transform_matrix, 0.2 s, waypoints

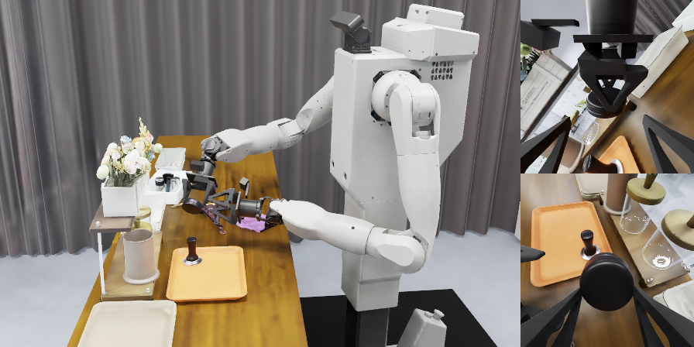R 609 -74 143, 40 67 -62, 89 -45 8, 64. L 548 -40 141, 93 -38 3, -21 -59 -78, 90. Base. Camera 781 1733 902, -20 -92 -34, -98 21 0
right matrix: 0.222 0.890 0.398 0.609 0.589 -0.447 0.673 -0.074 0.777 0.085 -0.623 0.143; gripper: 0.064
left matrix: -0.313 -0.213 0.926 0.548 -0.711 -0.594 -0.377 -0.040 0.630 -0.776 0.034 0.141; gripper: 0.090
base: 0.000 0.000 0.000

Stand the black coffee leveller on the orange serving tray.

right matrix: 0.223 0.890 0.397 0.609 0.589 -0.448 0.672 -0.074 0.776 0.084 -0.625 0.143; gripper: 0.051
left matrix: -0.308 -0.217 0.926 0.555 -0.715 -0.589 -0.376 -0.041 0.627 -0.778 0.026 0.135
